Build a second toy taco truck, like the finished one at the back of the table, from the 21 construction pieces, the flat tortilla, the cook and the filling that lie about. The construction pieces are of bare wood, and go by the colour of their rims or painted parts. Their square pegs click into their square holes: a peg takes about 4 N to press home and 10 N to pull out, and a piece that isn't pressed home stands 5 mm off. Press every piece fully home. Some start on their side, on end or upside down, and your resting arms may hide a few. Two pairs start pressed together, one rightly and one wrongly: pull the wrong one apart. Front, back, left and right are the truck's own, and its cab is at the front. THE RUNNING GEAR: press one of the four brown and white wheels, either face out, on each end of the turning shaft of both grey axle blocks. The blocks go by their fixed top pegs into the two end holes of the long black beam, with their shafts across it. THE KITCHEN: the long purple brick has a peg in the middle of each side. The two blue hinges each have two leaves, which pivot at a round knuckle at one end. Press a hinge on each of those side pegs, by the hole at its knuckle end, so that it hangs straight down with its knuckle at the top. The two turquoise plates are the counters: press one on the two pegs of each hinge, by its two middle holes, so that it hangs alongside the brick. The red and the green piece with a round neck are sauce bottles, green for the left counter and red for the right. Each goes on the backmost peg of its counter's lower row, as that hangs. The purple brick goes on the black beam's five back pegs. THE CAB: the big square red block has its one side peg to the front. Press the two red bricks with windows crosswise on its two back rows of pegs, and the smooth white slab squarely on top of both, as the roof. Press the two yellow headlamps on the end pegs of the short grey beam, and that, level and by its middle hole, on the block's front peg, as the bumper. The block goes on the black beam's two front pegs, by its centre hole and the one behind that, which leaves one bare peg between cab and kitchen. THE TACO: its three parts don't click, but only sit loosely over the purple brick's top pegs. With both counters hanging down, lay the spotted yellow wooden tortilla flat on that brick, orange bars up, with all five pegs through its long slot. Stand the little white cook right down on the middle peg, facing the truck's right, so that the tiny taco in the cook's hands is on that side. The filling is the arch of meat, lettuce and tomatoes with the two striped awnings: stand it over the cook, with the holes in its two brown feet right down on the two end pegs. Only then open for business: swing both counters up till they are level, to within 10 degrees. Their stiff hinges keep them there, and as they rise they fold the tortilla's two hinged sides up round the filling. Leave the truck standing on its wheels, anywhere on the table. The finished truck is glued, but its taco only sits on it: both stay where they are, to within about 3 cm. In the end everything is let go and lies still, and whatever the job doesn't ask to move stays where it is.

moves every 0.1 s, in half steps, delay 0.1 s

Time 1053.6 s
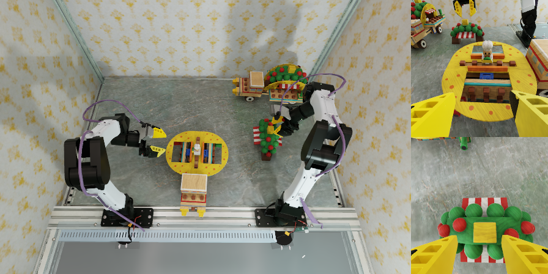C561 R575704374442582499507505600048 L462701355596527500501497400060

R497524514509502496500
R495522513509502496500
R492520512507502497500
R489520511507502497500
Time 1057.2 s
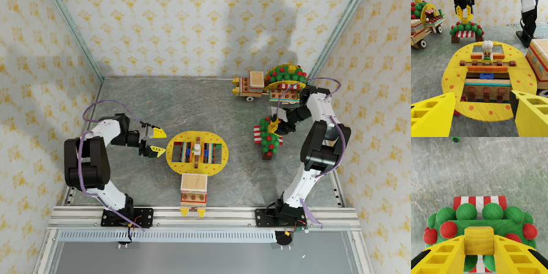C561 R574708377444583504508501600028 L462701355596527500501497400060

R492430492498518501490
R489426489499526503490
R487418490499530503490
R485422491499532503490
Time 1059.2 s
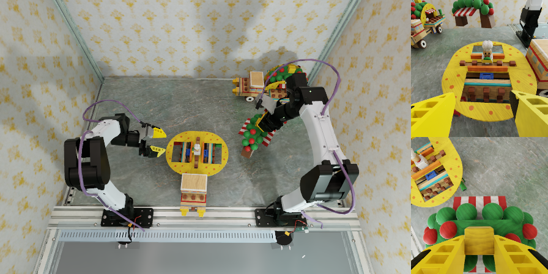C561 R553680366453586521554509584028 L462701355596527500501497400060

R443438520522506501490
R444438522523500503490
R441438520524496505490
R441440519522492506490
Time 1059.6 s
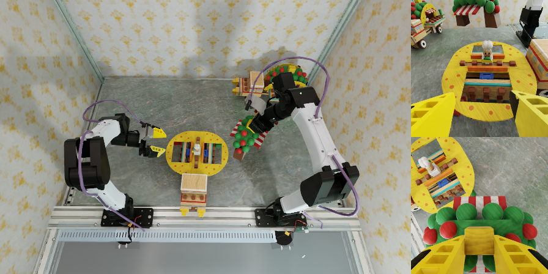C561 R544677363454586520552509585028 L462701355596527500501497400060

R437442516520488507490
R435448515518486507490
R432460514515484505490
R432472514510484504490
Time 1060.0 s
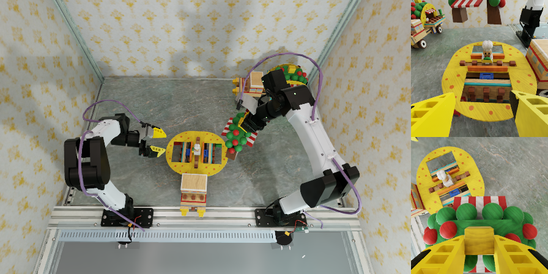C561 R535672360450584520545505589028 L462701355596527500501497400060

R430480514508484503490
R432480514509484505490
R430478514511484506490
R427476513511484506490
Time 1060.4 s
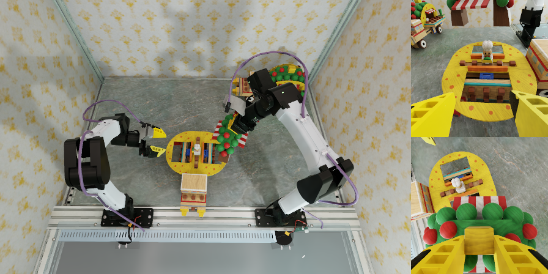C561 R525672358449585513535507594028 L462701355596527500501497400060

R424476515511484506490
R422478516511484506490
R424480515511484506490
R424480515511484506490
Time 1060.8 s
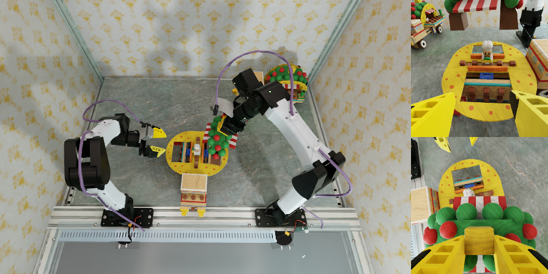C561 R515671356447585507524507597028 L462701355596527500501497400060

R424480515511484506490
R424482515512484508490
R424486515511484506490
R424494515509486507490
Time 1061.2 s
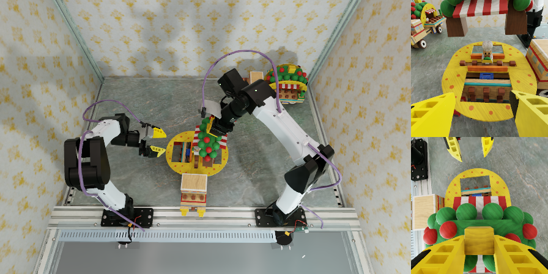C561 R505671354447585502515507599028 L462701355596527500501497400060

R423500517510486509490
R441498520510492509490
R454498524513496510490
R459496526516498513490
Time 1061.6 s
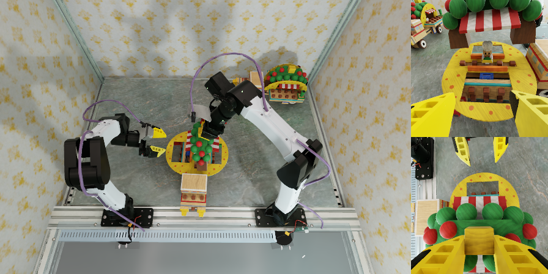C561 R499675352449586496509509599028 L462701355596527500501497400060

R462500527516500513490
R466508527516500513490
R470504528516500513490
R471496530517502515490
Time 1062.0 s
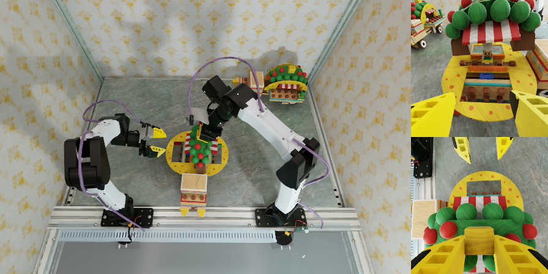C561 R497680352450586495508510599028 L462701355596527500501497400060

R471482530520502516490
R470478528520502517490
R474482526518502516490
R475484524517500515490
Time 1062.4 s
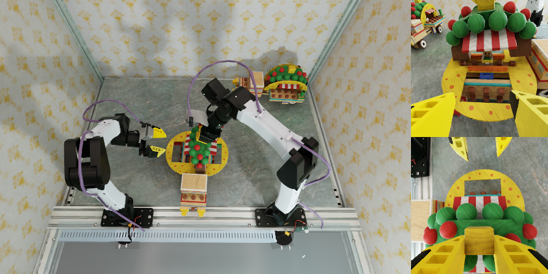C561 R497682353449586496508510599028 L462701355596527500501497400060

R475488524516500513490
R474492526516500513490
R476492525514500513490
R474492526514500512490
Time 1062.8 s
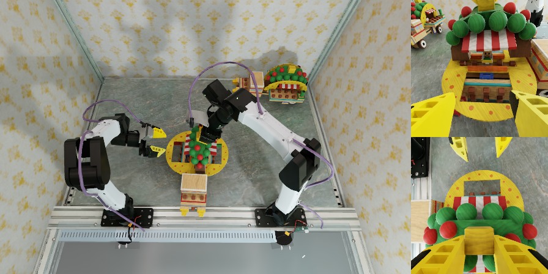C561 R497682353448585497508508599028 L462701355596527500501497400060

R474490526514500512490
R474490526513500510490
R474490526513500510490
R473486524513500510490
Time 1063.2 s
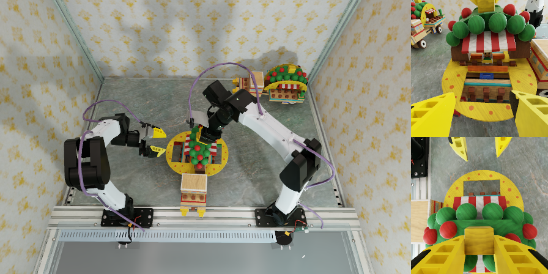C561 R497683353448585497508508599028 L462701355596527500501497400060

R475488524513500510490
R479488522510500509490
R484492518508500508490
R488494512504502505490
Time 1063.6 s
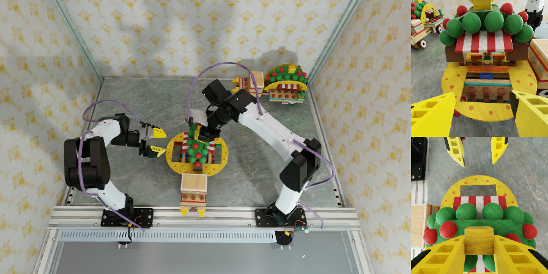C561 R495682354445584500507504600028 L462701355596527500501497400060

R492496508
R495498504
hold
hold
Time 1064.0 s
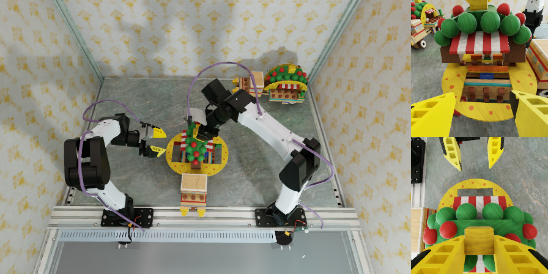C561 R494682356444583502508503600028 L462701355596527500501497400060

hold
hold
R500496500
R500496500
R500496500
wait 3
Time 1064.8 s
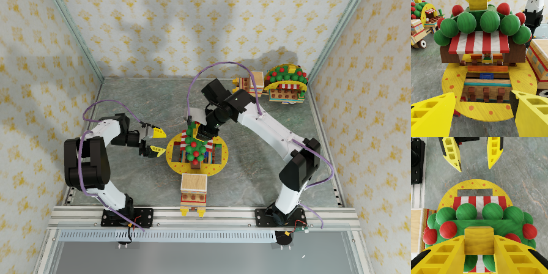C561 R494682356444583502508503600028 L462701355596527500501497400060

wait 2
R501502493503498501490
R501504487
R501506482
R506508478503498503490
R510504476
